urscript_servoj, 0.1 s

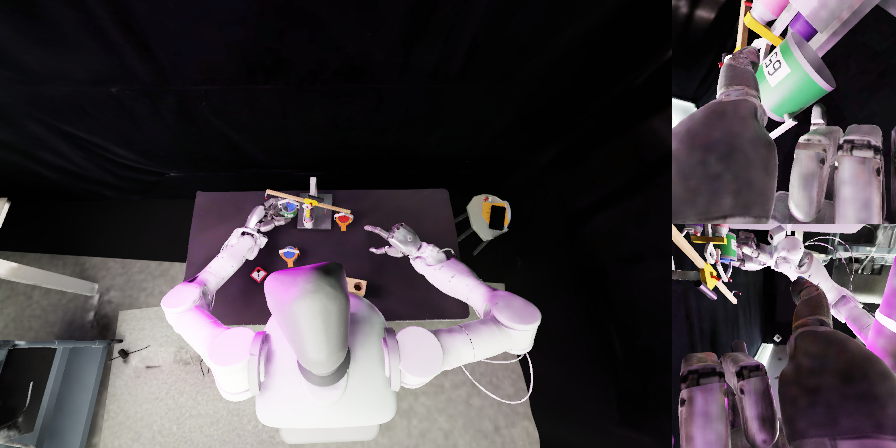R joints 82 -77 -23 107 -82 -51 37, 384 -169 242, 27 81 -52, -67 -22 -71, 77, tips -52 -56 196, -50 -149 200, -24 -81 96, -2 -80 90, 17 -88 80. L joints 58 -50 4 72 -45 -24 31, 541 160 139, 25 -94 -24, 97 25 2, 73, tips -51 58 188, -52 148 194, -24 86 93, -4 87 86, 15 92 76. Camera 41 -14 1267, 36 -2 -93, -3 -100 2
servoj([1.4347, -1.3459, -0.4057, 1.8616, -1.4364, -0.8974, 0.6393]) # right
rq_move(46) # right
set_thumb([-0.052, -0.056, 0.196]) # right
set_index([-0.050, -0.149, 0.200]) # right
set_middle([-0.024, -0.081, 0.096]) # right
set_ring([-0.002, -0.080, 0.090]) # right
set_little([0.017, -0.088, 0.080]) # right
servoj([1.0147, -0.8803, 0.0727, 1.2546, -0.7918, -0.4174, 0.5354]) # left
rq_move(56) # left
set_thumb([-0.051, 0.058, 0.188]) # left
set_index([-0.052, 0.148, 0.194]) # left
set_middle([-0.024, 0.086, 0.093]) # left
set_ring([-0.004, 0.087, 0.086]) # left
set_little([0.015, 0.092, 0.076]) # left

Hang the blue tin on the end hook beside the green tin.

rq_move(40) # right
servoj([1.0112, -0.9424, 0.0796, 1.2745, -0.7791, -0.3835, 0.5630]) # left
rq_move(49) # left
